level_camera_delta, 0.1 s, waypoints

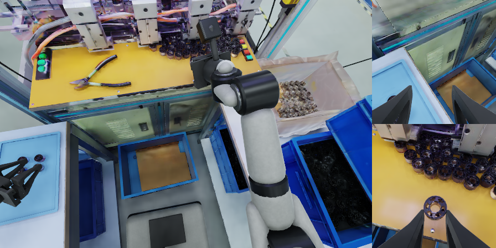R 64 375 344, -34 59 73, 90 -1 43, 24. L -392 521 78, 29 52 80, 94 0 -33, 43. Camera 652, 8 92 39, 100 -9 0

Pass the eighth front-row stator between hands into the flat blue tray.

R482505475498485500494 L520484506499514500501
